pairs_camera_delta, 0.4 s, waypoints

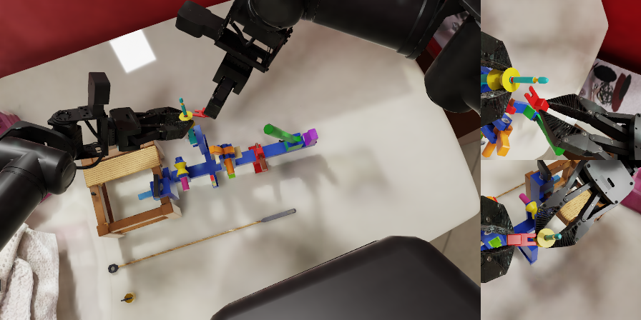R -63 -105 761, -39 45 80, 29 -77 57, 13. L -121 -90 807, 85 -19 50, 49 65 -58, 23. Camera 942, 0 -24 -97

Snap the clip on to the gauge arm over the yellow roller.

R: position x=-10 y=+4 z=+7 rotation rx=-0.5 ry=+0.2 rz=-1.0 grip=-13 | L: position x=+0 y=-1 z=-1 rotation rx=-0.3 ry=-0.5 rz=+0.2 grip=-23
